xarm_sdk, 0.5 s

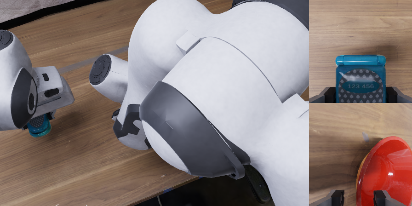R 479 -205 59, -5 -54 -84, -6 -84 54, 36. L 544 112 124, 1 0 -100, 2 -100 0, 52. Camera 22 29 883, 50 -22 -84, -40 -92 0
right.set_servo_cartesian([479.1, -205.3, 59.4, 147.2, 0.4, -4.4])
right.set_gripper_position(389)
left.set_servo_cartesian([543.8, 112.2, 123.9, 179.8, -0.3, 1.0])
left.set_gripper_position(566)

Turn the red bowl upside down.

right.set_servo_cartesian([480.5, -210.3, 51.3, 148.2, 0.0, -4.5])
right.set_gripper_position(397)
left.set_servo_cartesian([542.5, 112.0, 124.5, 179.9, -0.1, 0.9])
left.set_gripper_position(510)
